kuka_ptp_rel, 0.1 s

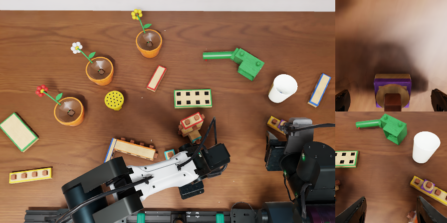R joints 4 26 37 -48 0 2, 207 -244 219, 80 3 -60, 2 -100 -1, 46. L joints -66 105 59 -45 1 8, 127 -22 21, -1 1 -100, -96 -29 0, 75. Camera 24 31 901, 34 0 -94, 0 -100 0

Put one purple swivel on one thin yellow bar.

R: PTP_REL {A1 -0.46, A2 0.00, A3 0.00, A4 0.00, A5 -0.38, A6 -0.27}
R: GRIP(47.5)
L: PTP_REL {A1 0.00, A2 0.00, A3 -0.11, A4 0.15, A5 0.00, A6 0.00}
L: GRIP(35.2)
